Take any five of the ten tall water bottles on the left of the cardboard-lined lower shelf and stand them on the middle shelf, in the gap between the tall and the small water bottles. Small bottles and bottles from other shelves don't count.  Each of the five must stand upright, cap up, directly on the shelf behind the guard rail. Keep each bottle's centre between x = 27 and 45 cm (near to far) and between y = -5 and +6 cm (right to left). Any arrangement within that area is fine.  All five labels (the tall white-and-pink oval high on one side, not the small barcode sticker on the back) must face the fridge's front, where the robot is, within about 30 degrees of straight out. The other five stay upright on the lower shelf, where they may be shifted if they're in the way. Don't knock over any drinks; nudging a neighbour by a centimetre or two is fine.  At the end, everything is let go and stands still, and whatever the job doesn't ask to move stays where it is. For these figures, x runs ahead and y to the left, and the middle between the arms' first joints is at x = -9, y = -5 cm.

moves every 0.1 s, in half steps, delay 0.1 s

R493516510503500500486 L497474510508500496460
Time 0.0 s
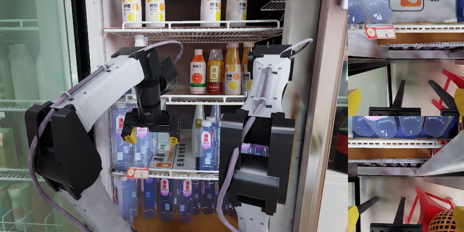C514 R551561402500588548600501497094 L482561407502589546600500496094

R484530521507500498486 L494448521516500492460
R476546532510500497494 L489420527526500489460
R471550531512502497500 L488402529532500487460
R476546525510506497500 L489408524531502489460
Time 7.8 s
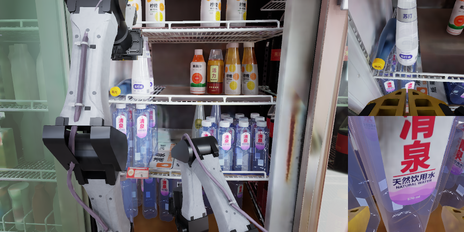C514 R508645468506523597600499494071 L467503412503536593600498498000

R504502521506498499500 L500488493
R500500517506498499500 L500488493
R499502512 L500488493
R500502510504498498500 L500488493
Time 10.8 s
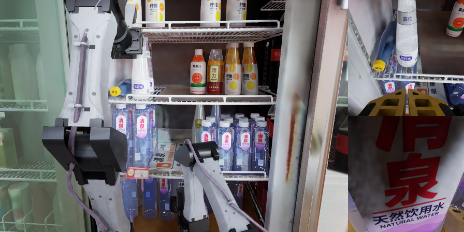C514 R509645474503517599600499497071 L467502412503534594600499498000

hold
hold
R503500500500502500460
R503500500500502500460
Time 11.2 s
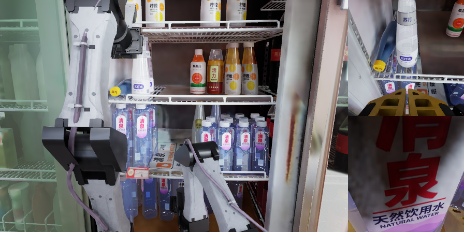C514 R508645474503517599600499497059 L467502412503534594600499498000

R504484505505502504472
R503468512509504504474
R502450517514504508474
R501434518518504509474
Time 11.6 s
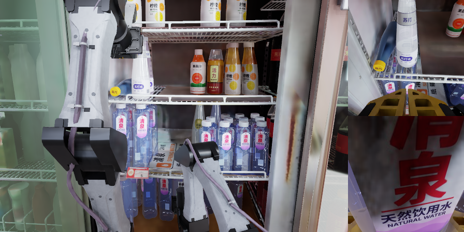C514 R508645474503517599600499497057 L467502411503534594600499498000

R499424514518504506490
R498414509519504502490
R495416496515504496490
R494418485514504491490
R489420472512504484490
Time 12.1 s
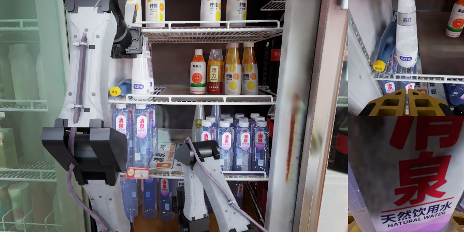C514 R510644473505519598600495496057 L467502411503534594600499497000

R482420464510502477490
R470422457508498473490
R464422455506496472490
R467422455506496472490
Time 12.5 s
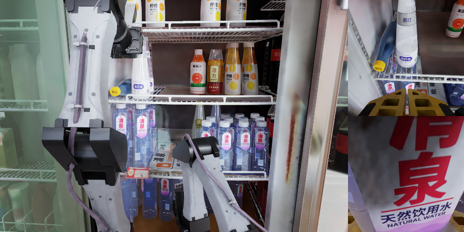C514 R510644465509524597597477496057 L467502411503534594600499497000

R468422453506496472490
R470420450508498473490
R469416449511498473490
R470414440512498474490
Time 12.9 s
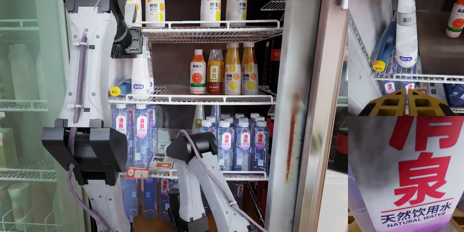C514 R507643454511530595590457503057 L467502411503534594600499497000

R473416432511500476490
R480424450511502486490
R484432448513502492490
R486438439514504495490
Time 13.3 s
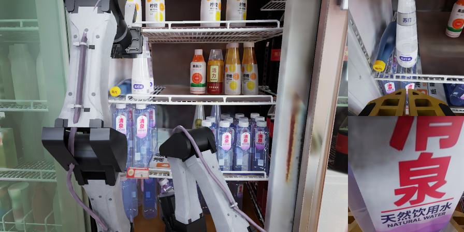C514 R505640444513531594582443508057 L467502411503534594600499497000

R487444440514502498490
R487438438517502500490
R491432436519504504490
R489414434524504511490
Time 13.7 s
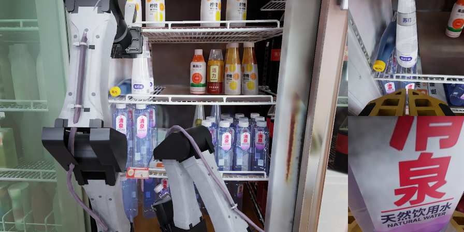C514 R504639432513531594575435511057 L467502411503534594600499497000

R490402440528504516490
R490382447533504523490
R487372450534504525490
R479354459537502528490
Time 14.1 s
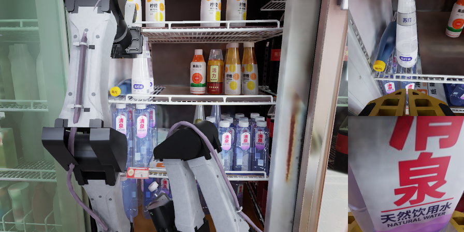C514 R500626424508522597576436508057 L467502411503534594600499497000

R472344464535502529490
R473340469534500528490
R473338472532498527490
R474336478531494526490
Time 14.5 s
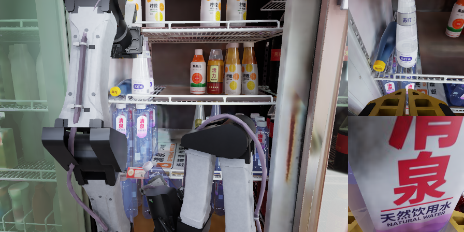C514 R495605419504507600582443501057 L467502411503534594600499497000

R469330481529492527490
R468326489531488529490
R470326493532486527490
R474340505532484524490
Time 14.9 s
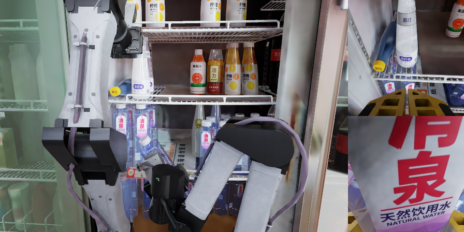C514 R493584419504494600587451494057 L467502411503534594600499497000

R475352514533482523490
R473366532536480522490
R476376545539478522490
R475396556538478519490
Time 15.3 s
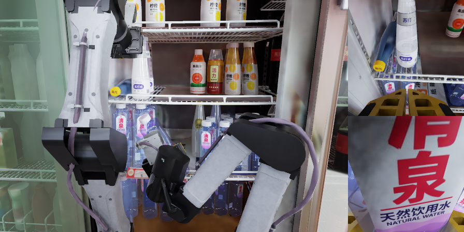C514 R493570425506484599589456488057 L467502411503534594600499497000

R471416561535474517490
R470440563532474517490
R473452562532472521490
R471452541529472522490
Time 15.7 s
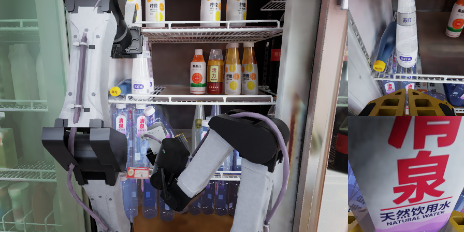C514 R494570438507477597589457484057 L467502411503534594600499497000

R474456541526472525490
R478454546527474531490
R480448540525476529490
R486442545526478532490
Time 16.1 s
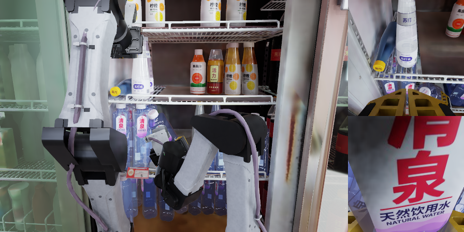C514 R495575448506477597590460485057 L467502411503534594600499497000

R490428553530480540490
R485422539529480537490
R491422536530484540490
R495416539532488544490
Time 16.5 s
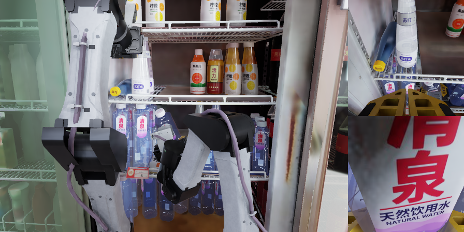C514 R497576457510475596594470483057 L467502411503534594600499497000

R500416550532490547490
R504420548531492549490
R501424548527492548490
R499428552522492547490
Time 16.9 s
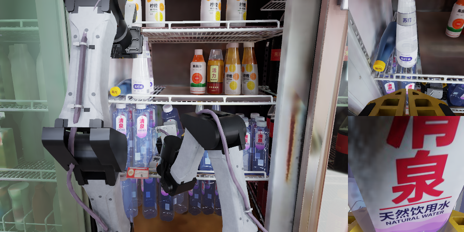C514 R499574468518473594596487477057 L467502411503534594600499497000

R499428554515492544490
R500426553511494541490
R499420542511494538490
R495420536512494534490
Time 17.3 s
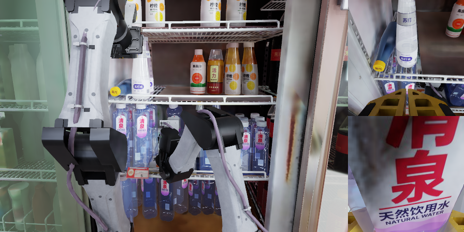C514 R501575479525483595596495474057 L467502411503534594600499497000

R491422528510492530490
R489422527508490529490
R486420522507490528490
R484422518508488526490
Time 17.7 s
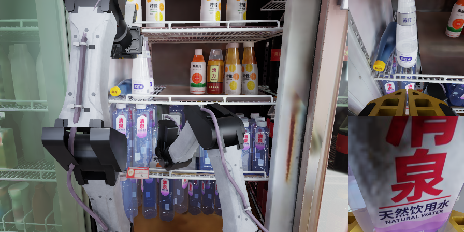C514 R501575485528493596596496472057 L467502411503534594600499497000

R482422514506486525490
R480422513506484525490
R479422514506482525490
R479422512505484524490
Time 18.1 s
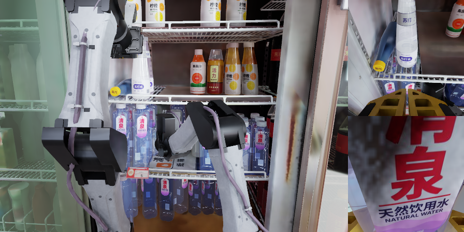C514 R502576488529504596596495471056 L467502411503534594600499497000

R479426512505484524490
R477428510505486524490
R475442506504486521490
R474454505504486518490
